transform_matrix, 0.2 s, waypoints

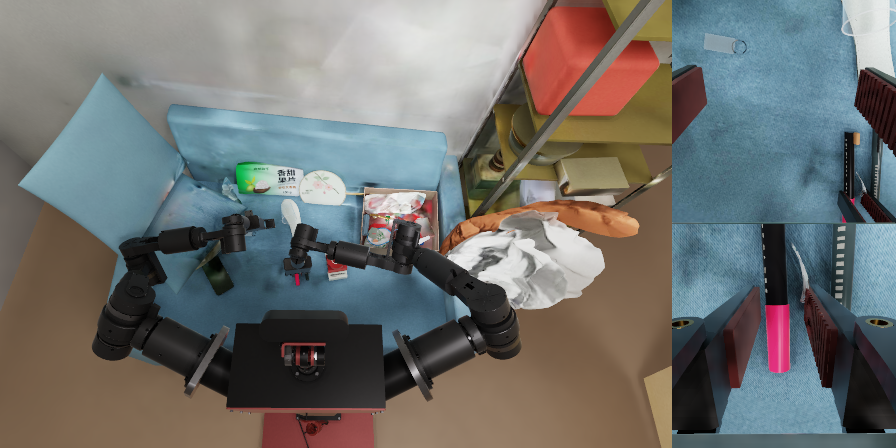R 356 86 23, 19 8 -98, 16 -99 -5, 27. L 481 230 166, 39 -3 -92, 17 -98 10, 84. Camera -178 -43 1491, 46 -1 -89, 0 -100 2
right matrix: 0.970 0.160 0.186 0.356 0.147 -0.986 0.083 0.086 0.196 -0.053 -0.979 0.023; gripper: 0.027
left matrix: 0.907 0.169 0.387 0.481 0.193 -0.981 -0.025 0.230 0.375 0.098 -0.922 0.166; gripper: 0.084

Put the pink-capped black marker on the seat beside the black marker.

right matrix: 0.969 0.160 0.187 0.357 0.147 -0.986 0.082 0.085 0.197 -0.052 -0.979 0.028; gripper: 0.028
left matrix: 0.907 0.169 0.386 0.481 0.194 -0.981 -0.025 0.230 0.375 0.097 -0.922 0.166; gripper: 0.085
